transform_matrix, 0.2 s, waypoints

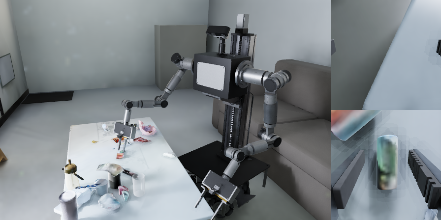R 604 -367 33, 31 10 -95, 29 -96 0, 38. L 585 382 33, 73 -1 -69, 2 -100 4, 92. Base. Camera 1291 989 862, -58 -74 -34, -79 62 0
right matrix: 0.905 0.290 0.312 0.604 0.274 -0.957 0.096 -0.367 0.326 -0.002 -0.945 0.033; gripper: 0.038
left matrix: 0.685 0.023 0.728 0.585 0.045 -0.999 -0.011 0.382 0.727 0.040 -0.685 0.033; gripper: 0.092
base: 0.000 0.000 0.000

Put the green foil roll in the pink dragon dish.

right matrix: 0.906 0.290 0.309 0.601 0.273 -0.957 0.096 -0.368 0.324 -0.003 -0.946 0.017; gripper: 0.030
left matrix: 0.686 0.023 0.728 0.585 0.045 -0.999 -0.011 0.382 0.727 0.040 -0.686 0.033
